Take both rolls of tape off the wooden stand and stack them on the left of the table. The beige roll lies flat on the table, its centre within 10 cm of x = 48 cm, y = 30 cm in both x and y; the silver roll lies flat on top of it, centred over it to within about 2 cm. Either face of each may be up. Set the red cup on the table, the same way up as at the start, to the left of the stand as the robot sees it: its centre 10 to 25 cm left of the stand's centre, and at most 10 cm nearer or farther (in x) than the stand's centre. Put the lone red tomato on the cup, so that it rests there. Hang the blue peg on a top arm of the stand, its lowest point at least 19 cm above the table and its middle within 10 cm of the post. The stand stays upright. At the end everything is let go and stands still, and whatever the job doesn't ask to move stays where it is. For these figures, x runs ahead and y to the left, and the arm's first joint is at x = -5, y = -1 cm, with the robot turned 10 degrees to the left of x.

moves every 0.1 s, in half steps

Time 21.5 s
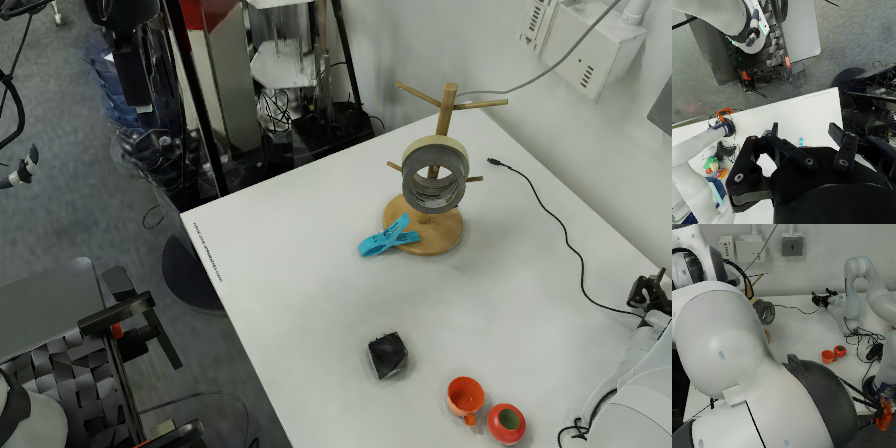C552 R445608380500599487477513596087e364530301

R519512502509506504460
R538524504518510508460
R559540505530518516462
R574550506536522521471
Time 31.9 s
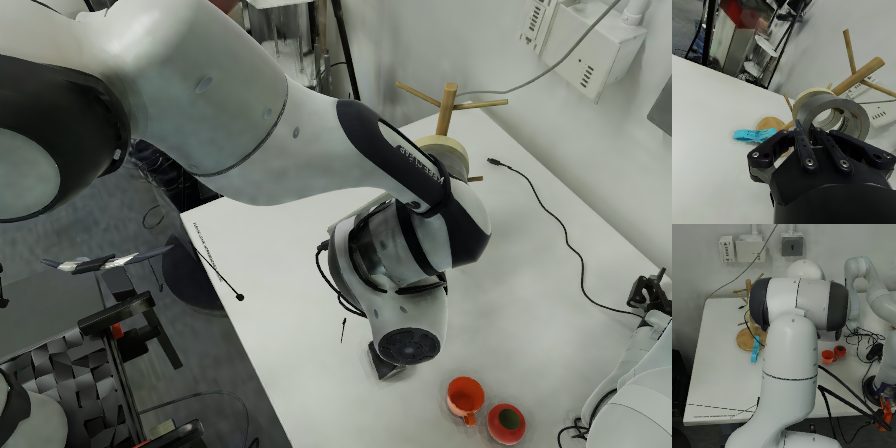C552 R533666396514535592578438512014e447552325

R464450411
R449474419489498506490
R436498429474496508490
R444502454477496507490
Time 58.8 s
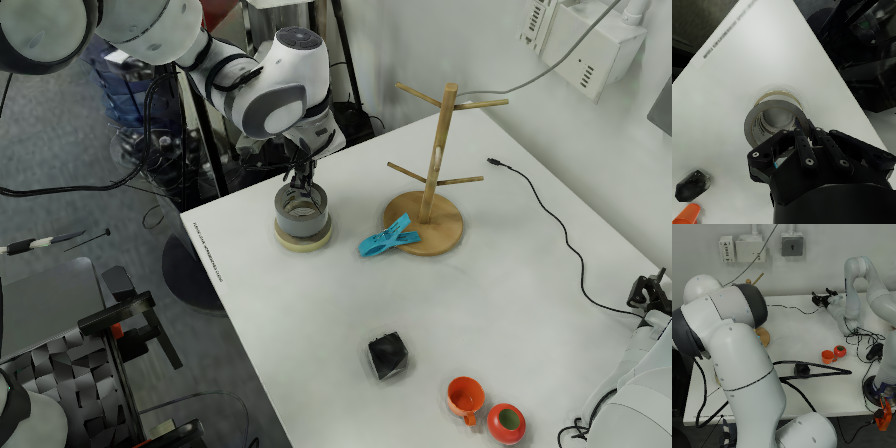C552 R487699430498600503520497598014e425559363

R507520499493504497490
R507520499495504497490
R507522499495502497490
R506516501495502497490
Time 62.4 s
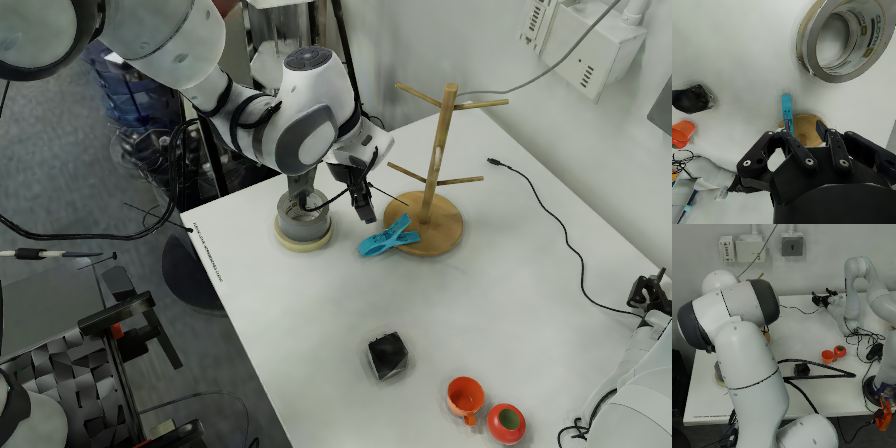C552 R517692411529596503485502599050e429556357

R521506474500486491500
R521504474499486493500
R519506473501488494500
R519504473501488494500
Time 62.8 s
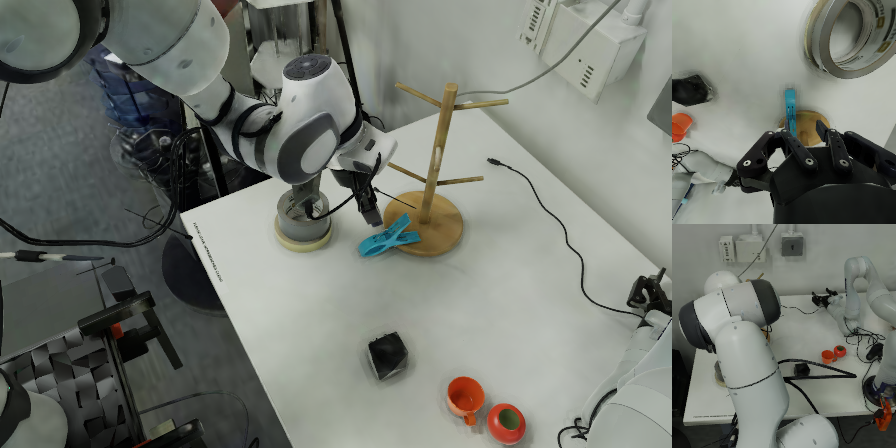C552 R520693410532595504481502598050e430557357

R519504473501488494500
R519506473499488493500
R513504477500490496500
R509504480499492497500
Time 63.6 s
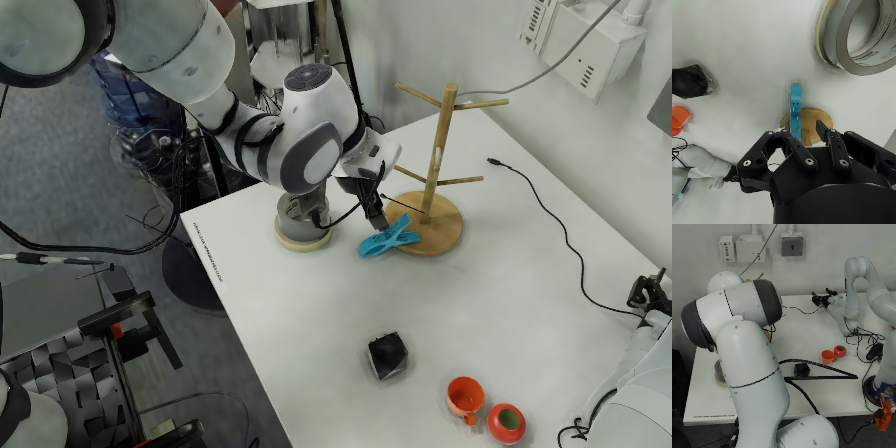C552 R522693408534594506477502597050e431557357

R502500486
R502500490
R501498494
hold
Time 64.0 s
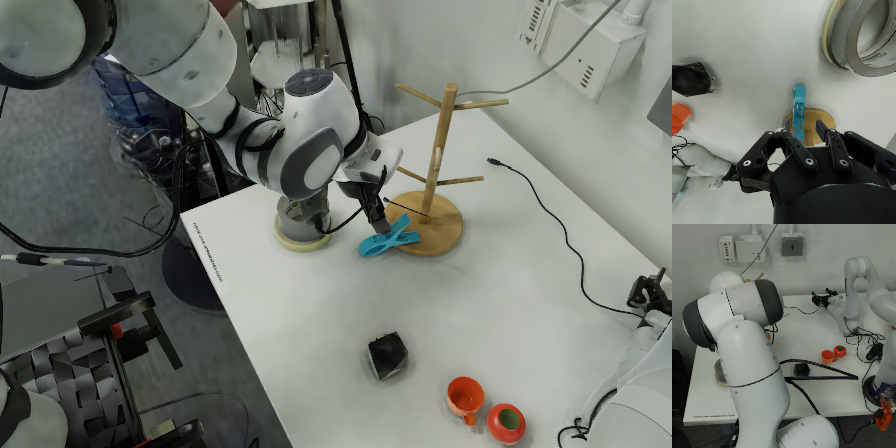C552 R523694406534594506475503597050e431557356

R497496501
R497496501
R497498501
R497498501
R497498501
R497498501
R497498501
R497498501
R497498501
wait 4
R505522503
R515542505
R522560506
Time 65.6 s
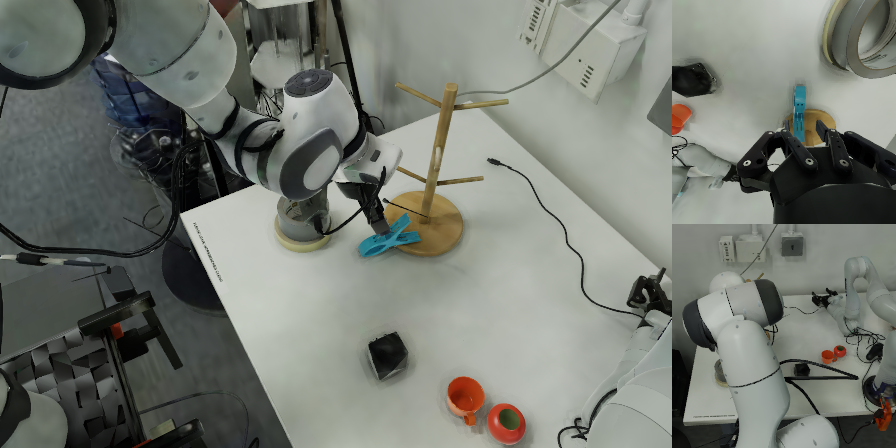C552 R522695406534594506475503597050e432558357

R529570509502502501500
R536570512
R540562514
R534546516
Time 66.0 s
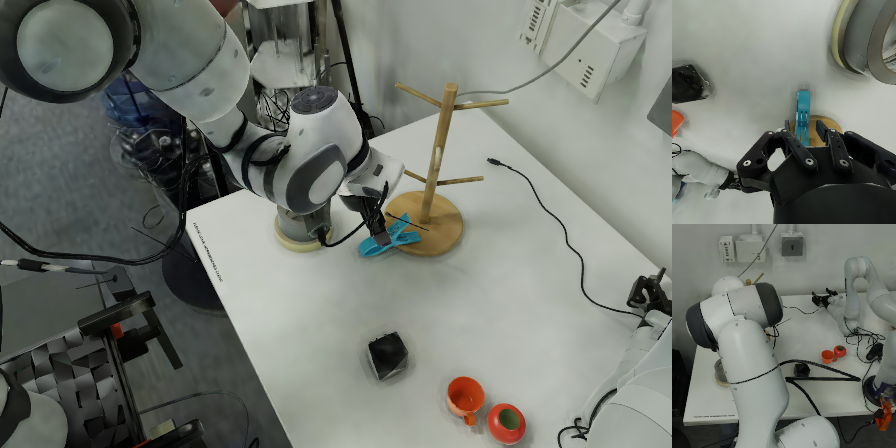C552 R524702405533594505475504597050e435562358

R532538517
R527534517
R527534517
R526536514
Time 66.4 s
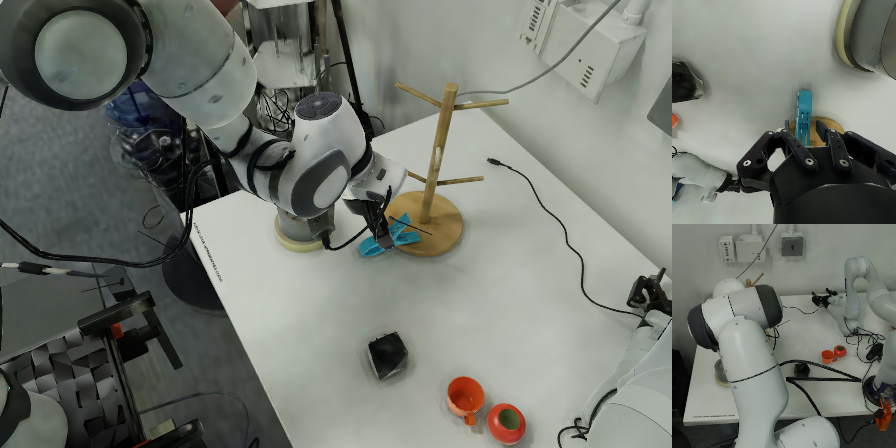C552 R525705406534594505475504597050e436565359

R526538514
R526538514
R525534514
R523528513
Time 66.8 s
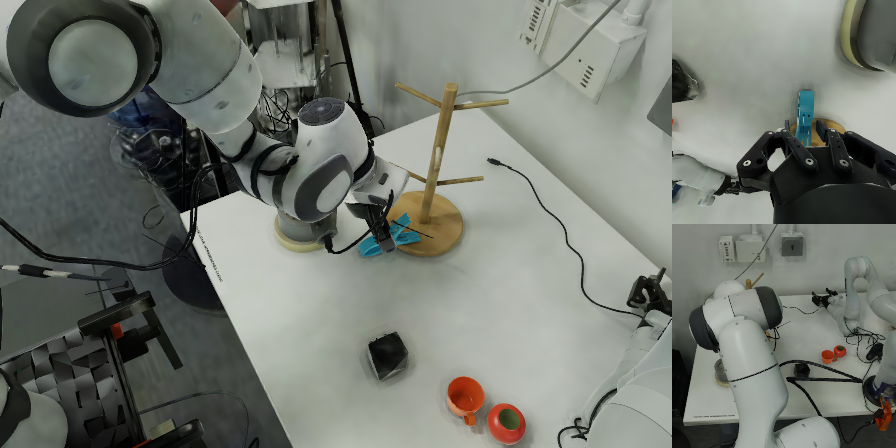C552 R526707406534594505475504597050e438567360

R521522512
R520520514
R518518513
R517516510
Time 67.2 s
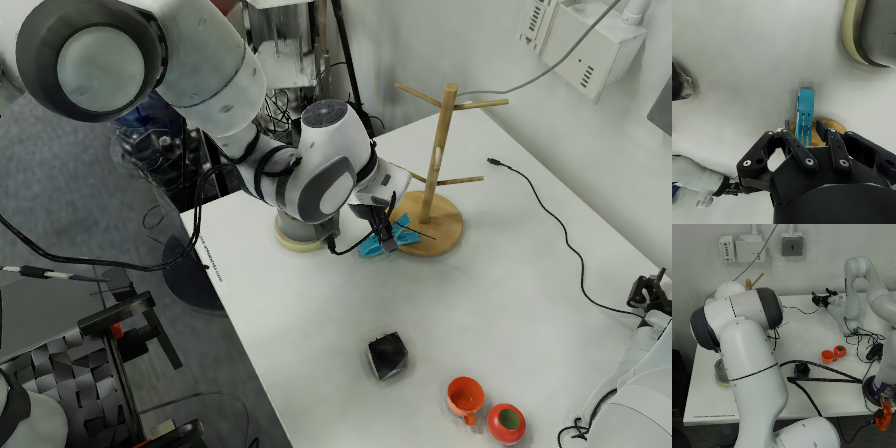C552 R528709407534594506475503597050e439569360

R512514508
R506508505
R501502503
hold
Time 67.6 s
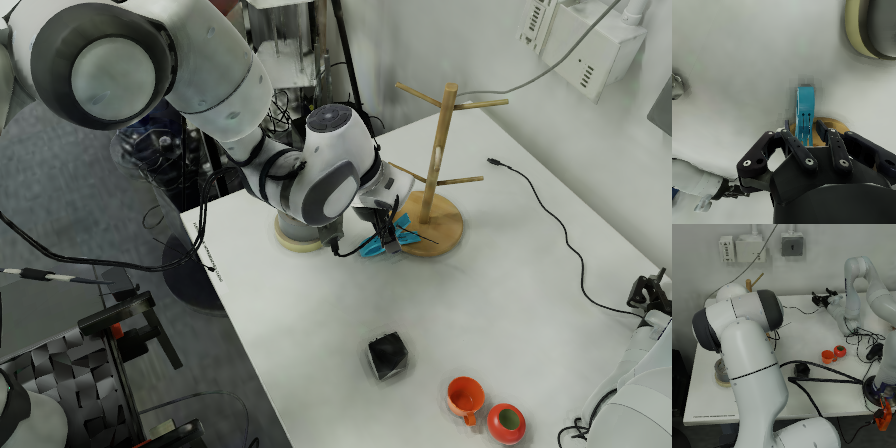C552 R529711407534594506477502597050e440571361

R498496499
R496496498
R496496498
R496496498
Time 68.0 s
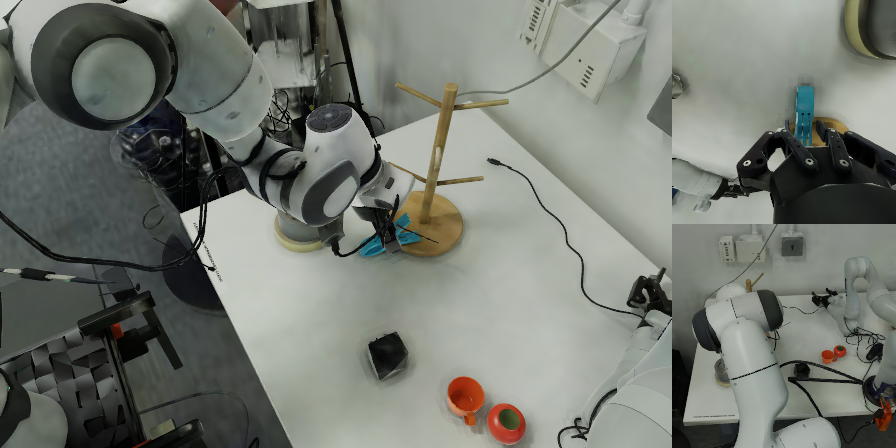C552 R529711408534594506476502597050e440571361

R496496498
R496496498
R496496498
R496496498
R497496497498500499460
R497496497498500499460
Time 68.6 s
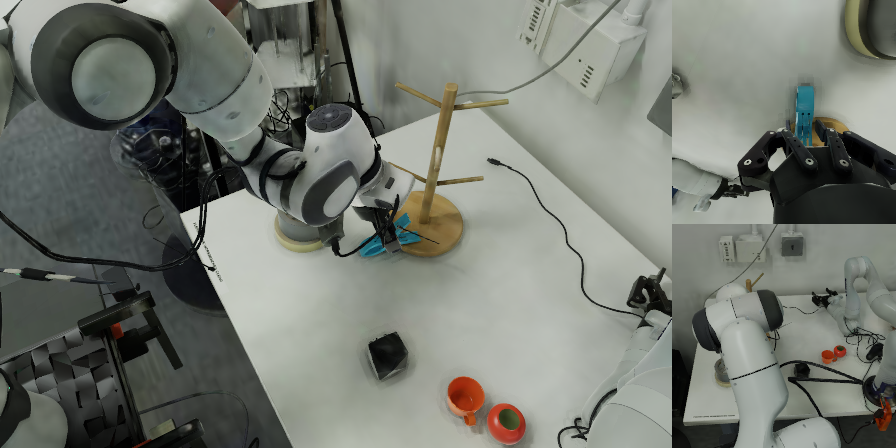C552 R529710408534594506476502597043e440571361

R497496497498500499460
R495496496498498499462
R496496494498498499472
R497496492498500499478
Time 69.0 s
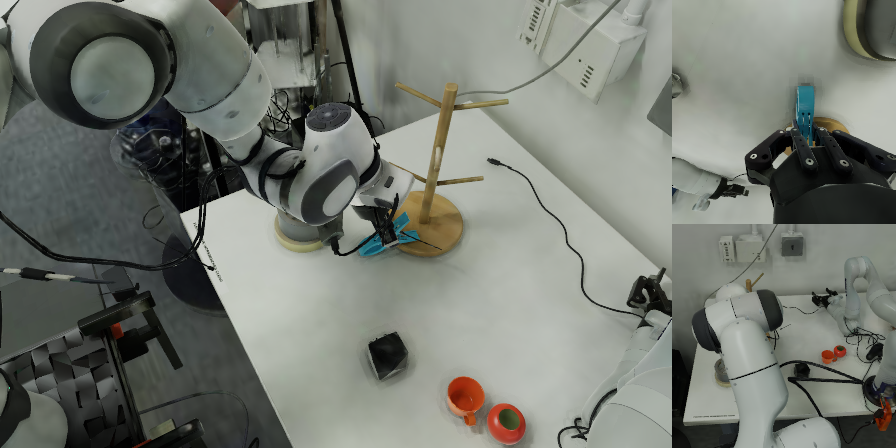C552 R529710408534594506476502597023e440571361

R499496493498500499478
R500496496498500499478
R495466497
R488438497502502501490
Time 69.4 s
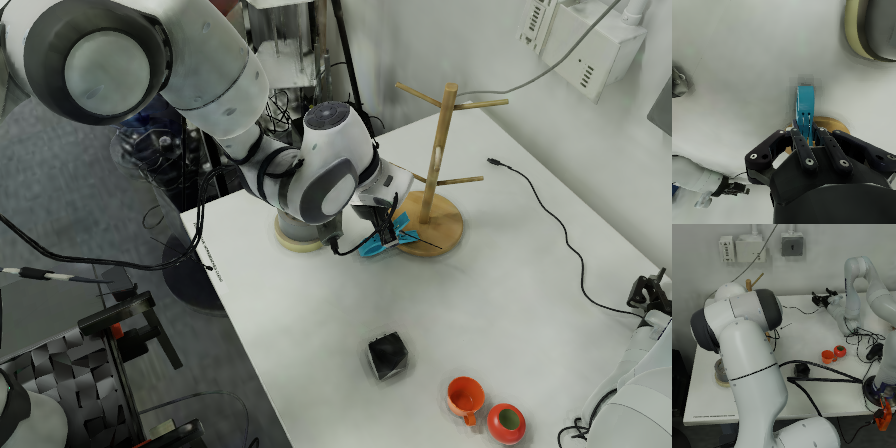C552 R529708407535594506475503597023e439569360

R478410494507514508490
R467392489512526517490
R460404486516536523490
R458424487520542529490
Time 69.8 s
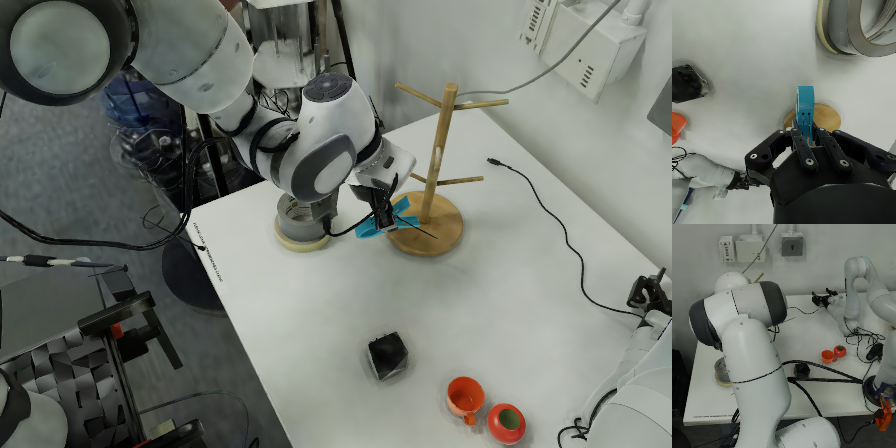C552 R526695407531595508486497599023e435559355

R459444488522546530490
R465458490522548530490
R469462495522548530490
R470462497523548531490
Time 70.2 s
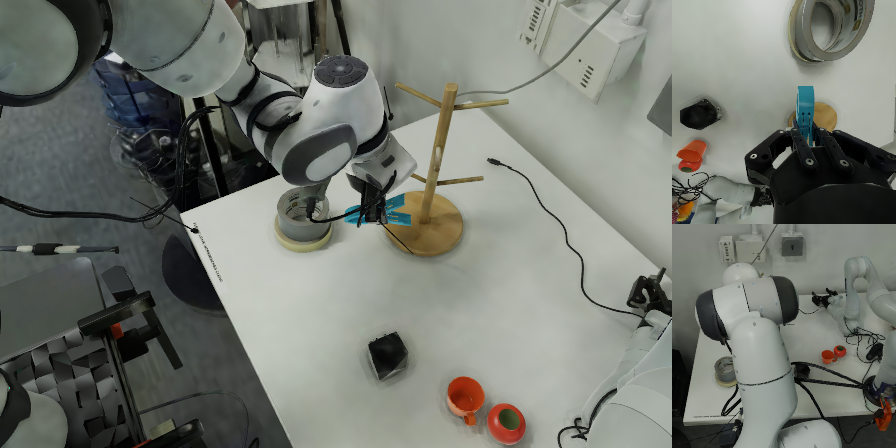C552 R522688405521597512509486599023e434552348

R473460501522548532490
R475458502522548532490
R478456505521548532490
R479454508521548532490
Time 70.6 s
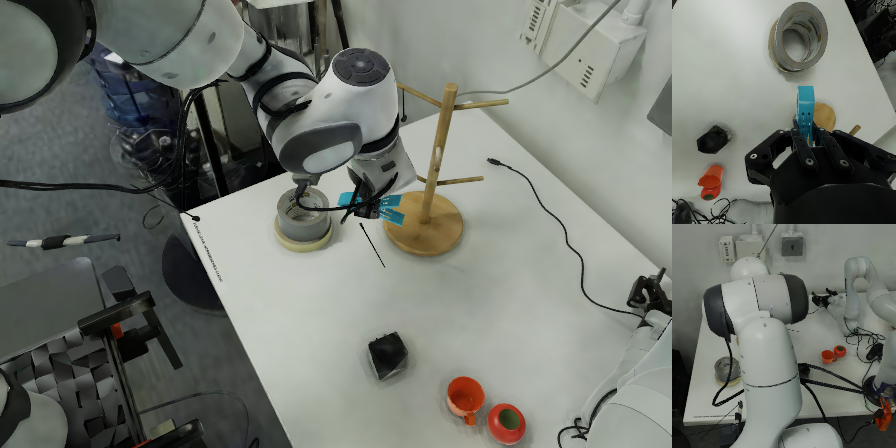C552 R519682405510598519533479592023e434549343

R480454510521548532490
R483452512522548534490
R487452514522546534490
R490450517522546534490
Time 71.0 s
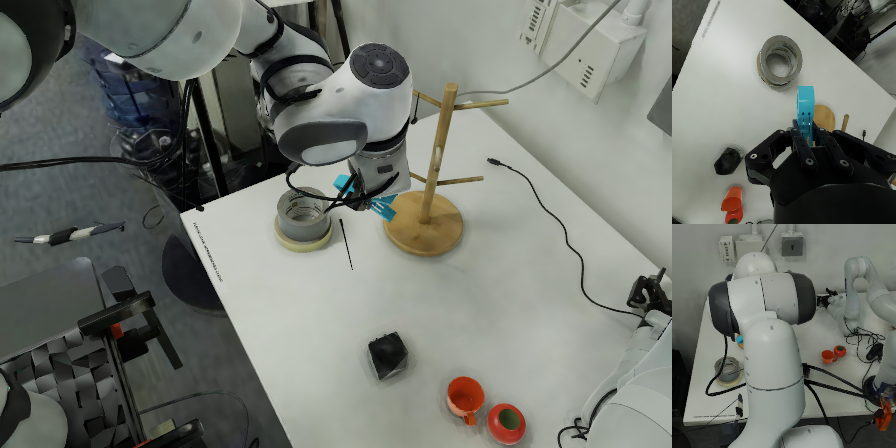C552 R515676405501596527555477580023e433545339

R494450522522546534490
R499448526521546536490
R503448532520546538490
R506446534520546538490
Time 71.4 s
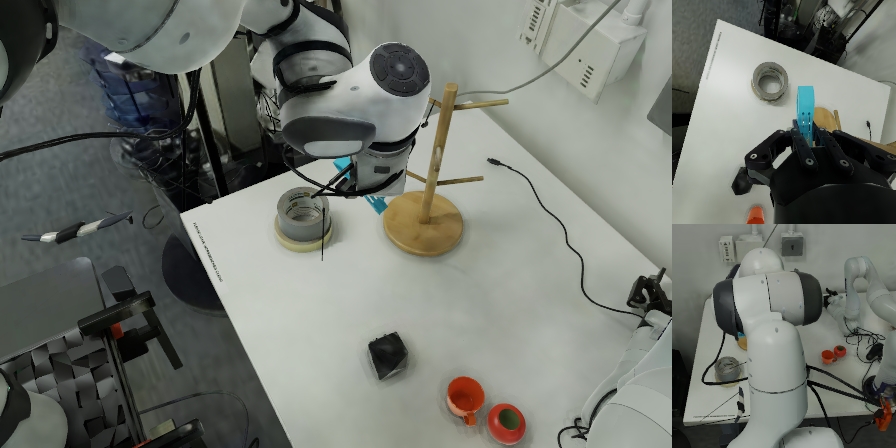C552 R514670407494593536572479566023e432544336

R510446535520546538490
R510446535520546538490
R512446536520546538490
R512444536520546538490
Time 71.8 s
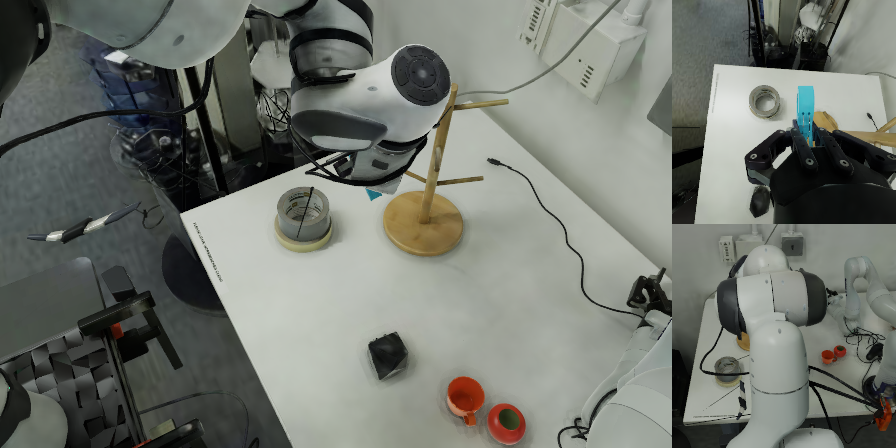C552 R513663410488588546587487547023e432543334

R511444538522546539490
R512442536522546539490
R512442536523544537490
R513442535523544537490
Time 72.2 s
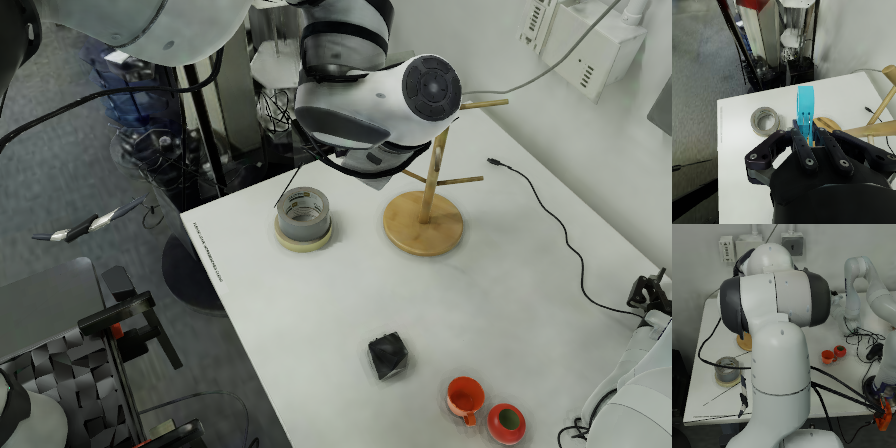C552 R513656415486581558596498527023e432542332

R513440535523544537490
R513440535522544539490
R511440534522544539490
R510440531522544539490
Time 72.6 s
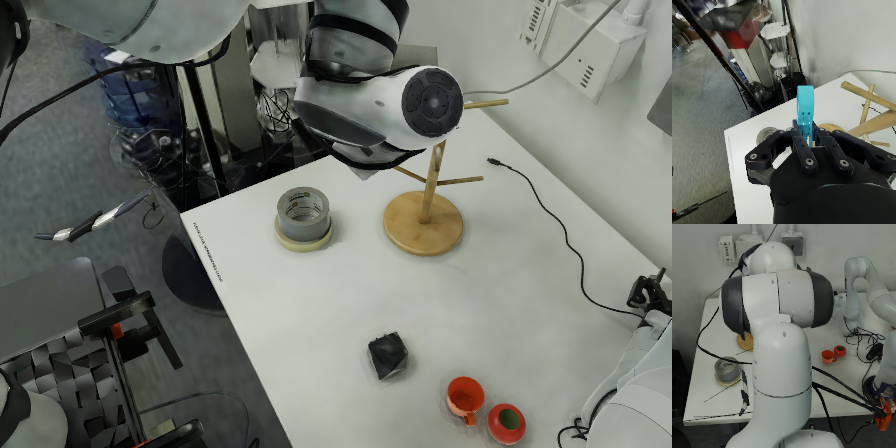C552 R515648420487570570599514504023e431541330

R506440529524544538490
R505440527524544538490
R503446521522540534490
R502450519518536533490
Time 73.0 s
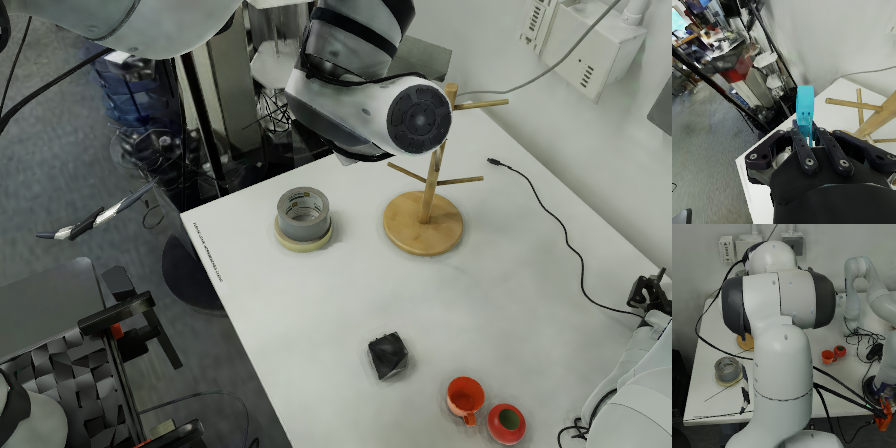C552 R515641425492560580595529488023e429539329

R504464511511526523490
R506478505506518516490
R508488502504512511490
R509492500503508508490
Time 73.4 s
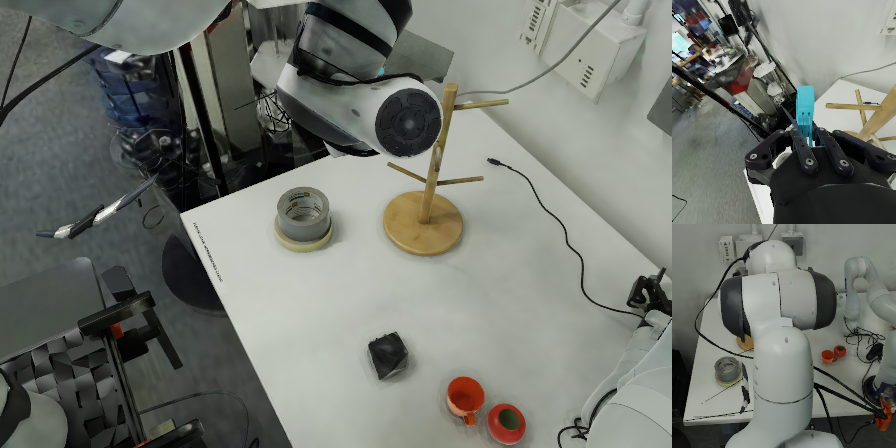C552 R514638426494557582592535483023e428538328

R512494499501508507490
R512494499501508507490
R511494501500506504490
R508494502
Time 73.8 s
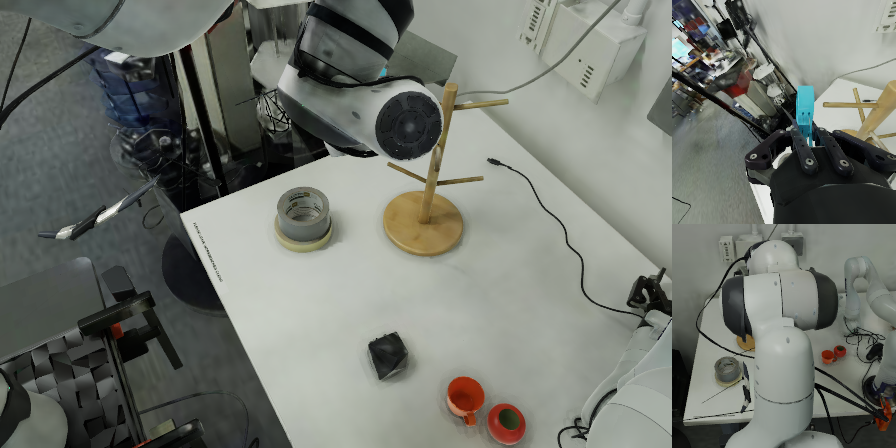C552 R515638425495556582591537481023e428538327

R507496503
R505498504
R505500504
R504500502
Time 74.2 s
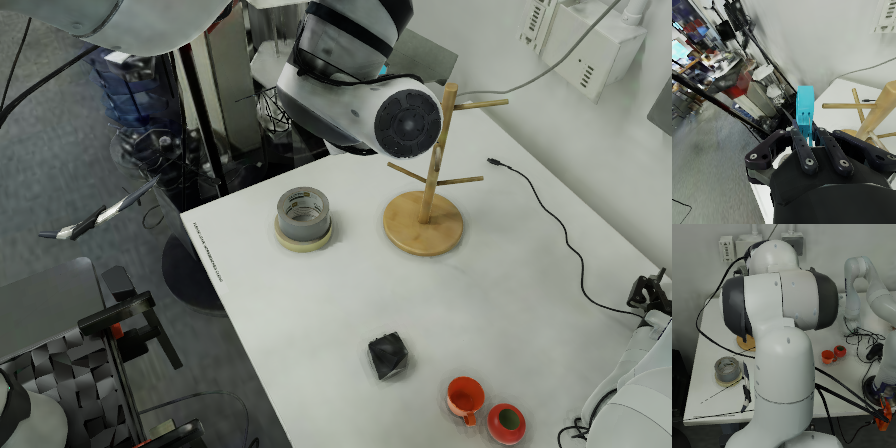C552 R515637425495556583591537480023e428538327

R504500502
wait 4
R502504501
R502504501
R502504501
R508506497503502499490
R514510493503504497490
R521510492503504497490
R523510493503504497490
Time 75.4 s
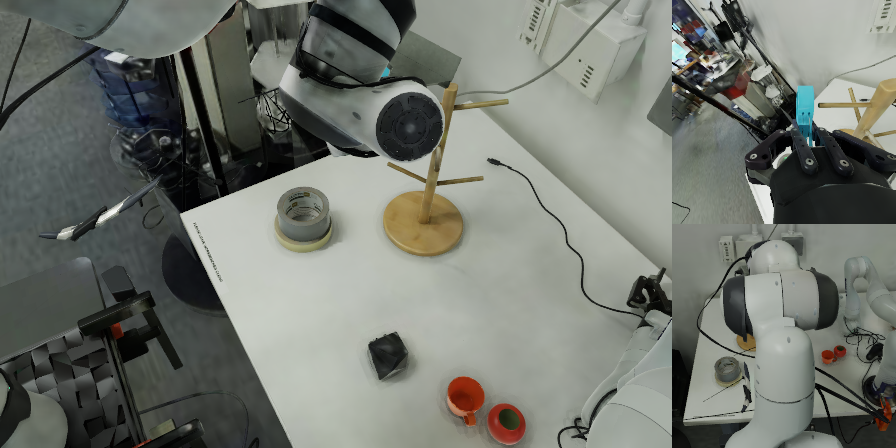C552 R517638425496556583590537478023e429538327

R524508496504502495490
R523508497504500495490
R522506499
R522506499
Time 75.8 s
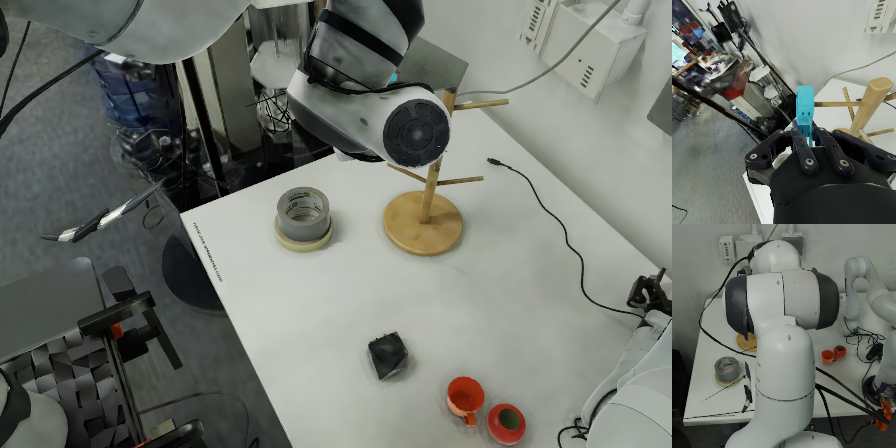C552 R519639424497556583590537478023e430539327

R522508499
R521508498
R522512495
R521514492
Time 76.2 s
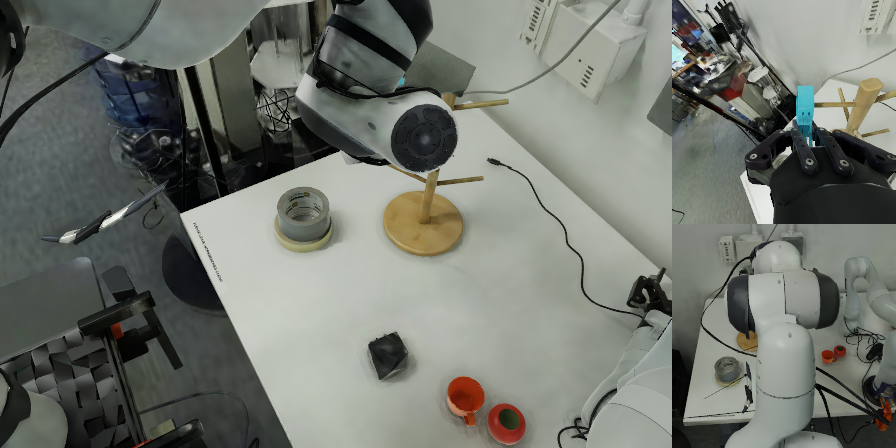C552 R522640424498556583590537477023e432540328

R519514491
R518514491
R515514491
R514514493
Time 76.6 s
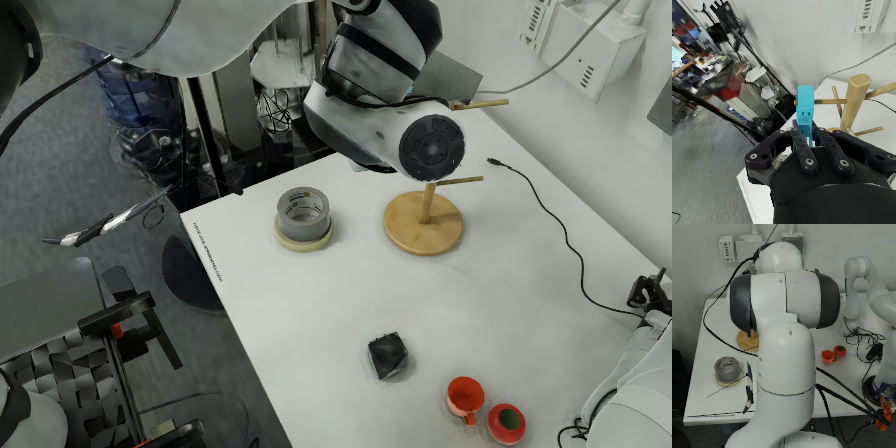C552 R525642422499556583590537476023e434542328

R512512492503496497490
R509508495503496497490
R503504497505496498490
R501500498505494498490
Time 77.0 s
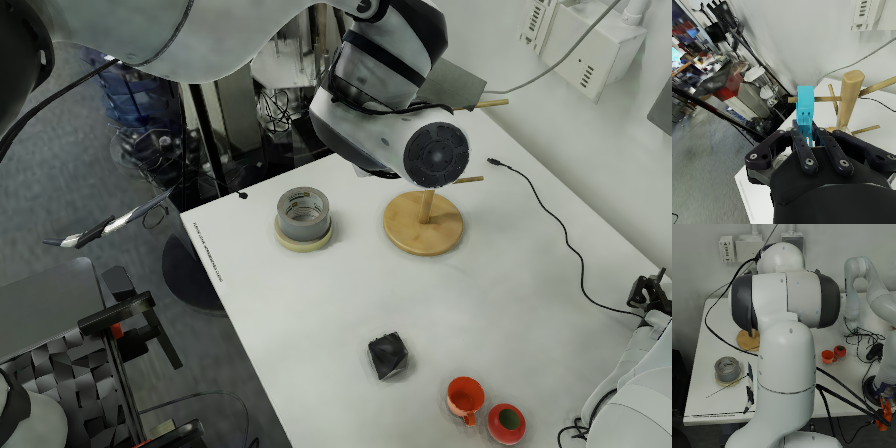C552 R526644421499556583590537476023e436543328

R500498500505494498490
R498496499505494498490
R498496499503494497490
hold
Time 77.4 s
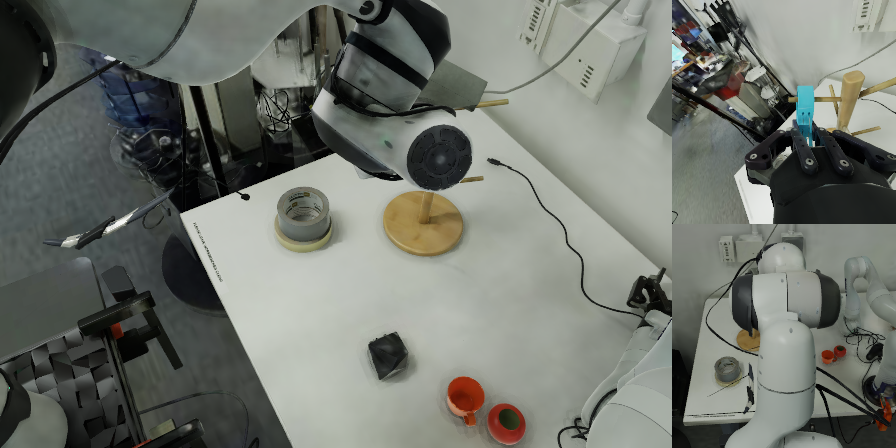C552 R526644421498556583590536478023e436543328

hold
hold
hold
hold
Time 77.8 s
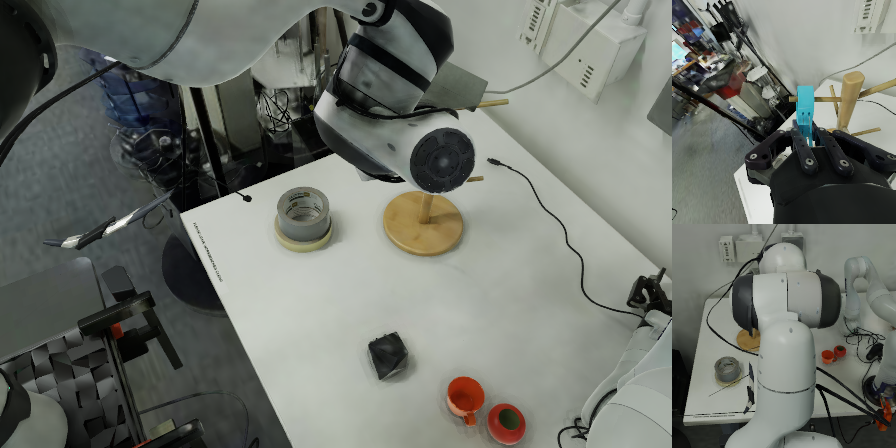C552 R526643421497555583591536479023e436543328

hold
R499500502502502501540
R499500502502502501540
R499500502500502500540
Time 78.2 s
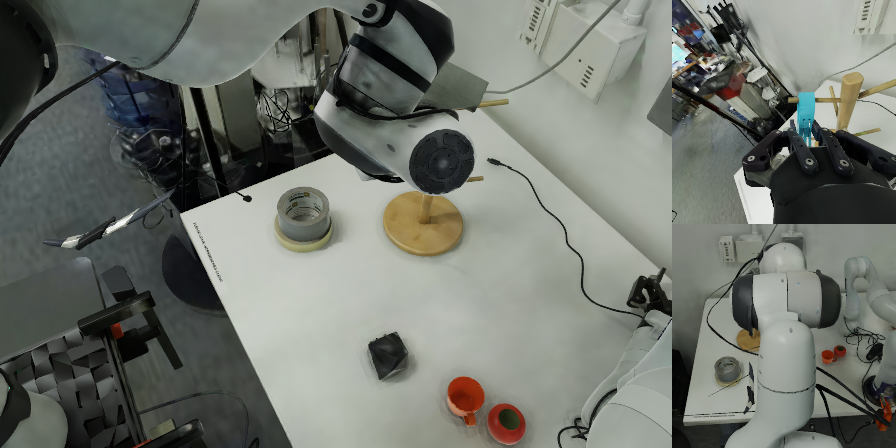C552 R526643421498554584591536479032e436543328

R498502499499500502540
R498502499499500502540
R498502499499500502538
R496484476500500500530
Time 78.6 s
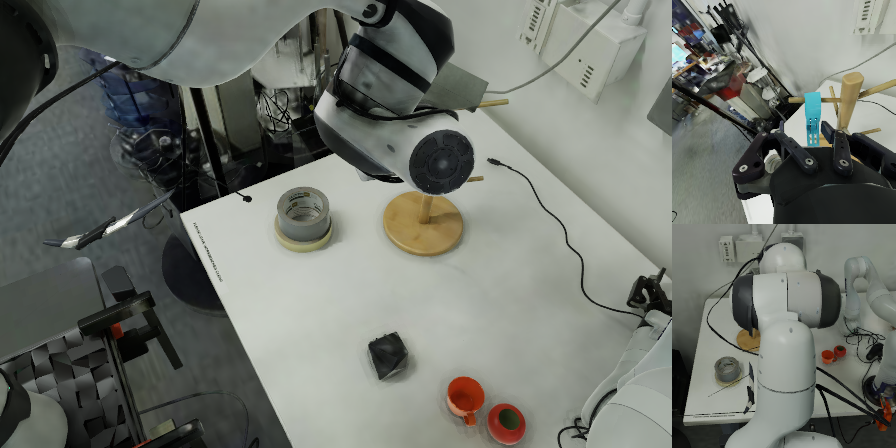C552 R526643421498554584591536479066e436543328

R493466453500500500521
R491456425496498498513
R487450404493496497505
R481454394488494497500
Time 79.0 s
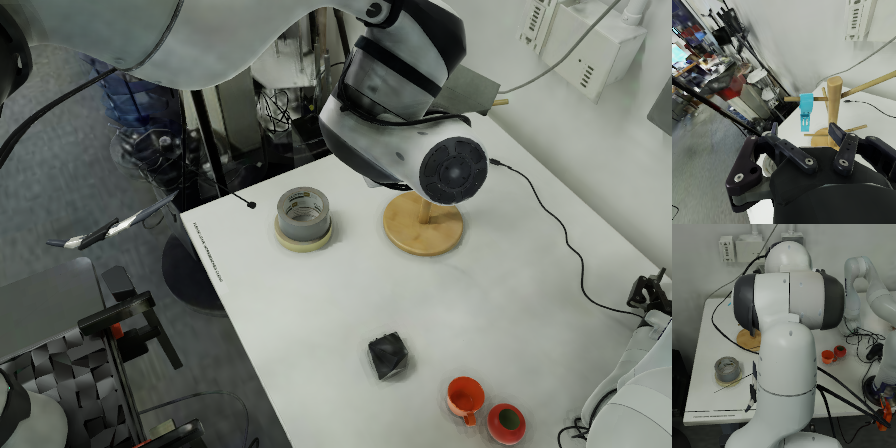C552 R529639415498554584591536479087e435542326

R481484394481488493500
R486514397476484491500
R489534409474482490500
R496550414470478488500
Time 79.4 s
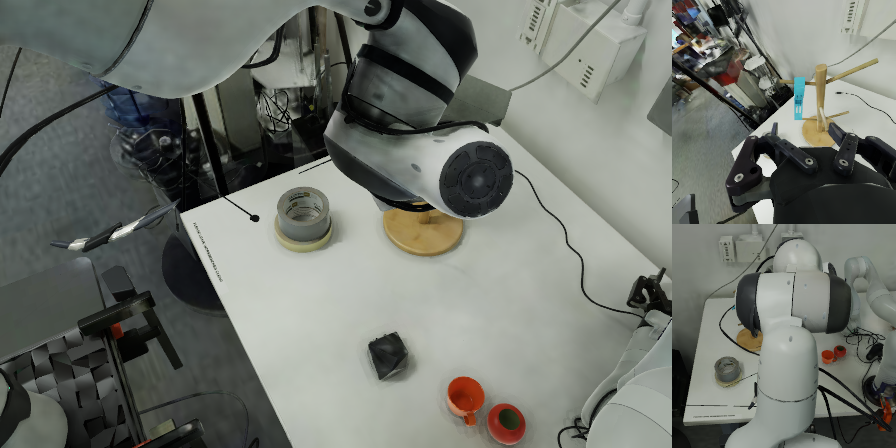C552 R530639400497562578594528481087e432539322

R501560417468476488500
R505558427471478487500
R514560427471476487500
R521562426469476486500
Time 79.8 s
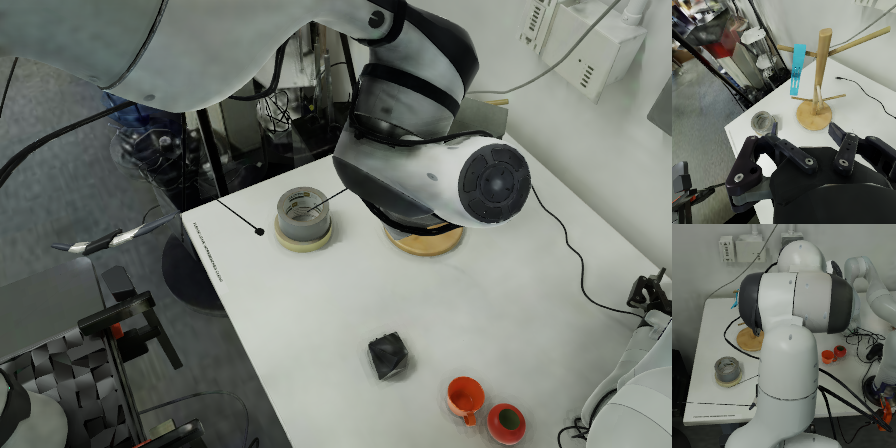C552 R530647389493573568597521488087e434540321

R526556435472478485500
R531558433472478485500
R533562429468476483500
R531554437472480485500
